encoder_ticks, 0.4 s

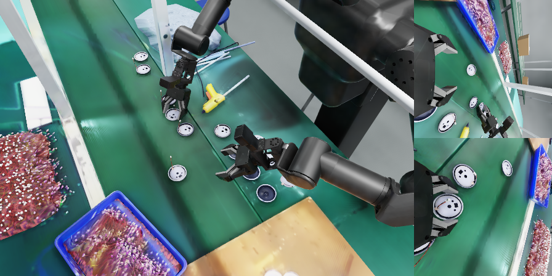R joints 1 -64 32 -100 -50 26 4, 382 -340 1, 50 29 -82, 50 -86 0, 66. L joints -11 43 -50 -126 44 37 23, 366 17 114, 62 -53 -58, -65 -76 0, 81. Camera 644 456 963, -27 -52 -81, -88 48 -1
2057,1321,2416,911,1477,2348,2095,66,1926,2542,1480,616,2548,2466,2311,81

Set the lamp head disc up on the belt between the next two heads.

2057,1321,2416,905,1478,2352,2086,80,1926,2542,1480,616,2548,2466,2311,82
